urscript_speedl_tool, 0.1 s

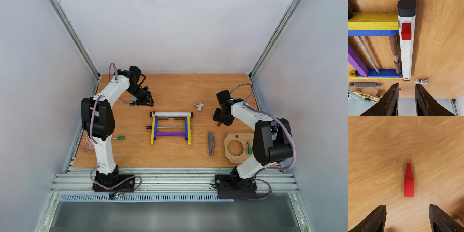R 276 794 436, 11 97 23, 89 1 -45, 44. L -128 726 508, 51 86 -1, 2 0 100, 19. Camera 858, 0 86 51, 100 0 0

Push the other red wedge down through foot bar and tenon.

speedl(in_tool([0.003, 0.003, 0.057, -0.04, -0.01, -0.05]), a=5) # right
rq_move(133) # right
speedl(in_tool([0.000, 0.000, 0.000, 0.00, 0.00, 0.00]), a=5) # left
rq_move(204) # left
